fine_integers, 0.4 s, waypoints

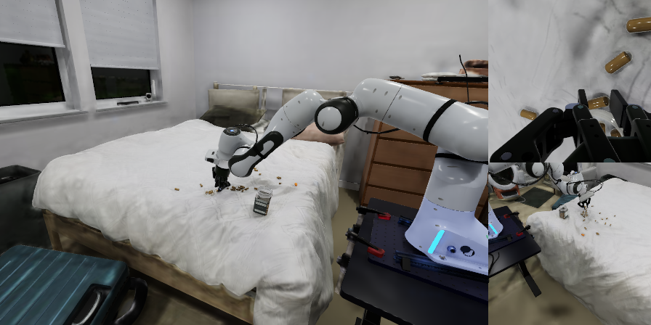R 840 -55 30, 36 -20 -91, -86 31 -41, 29. Camera 172 800 564, 49 -80 -35, -84 -53 4
84005,-5499,3001,-16441,23890,-5644,2932

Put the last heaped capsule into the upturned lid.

85803,-7416,2596,-16239,23925,-5603,2900
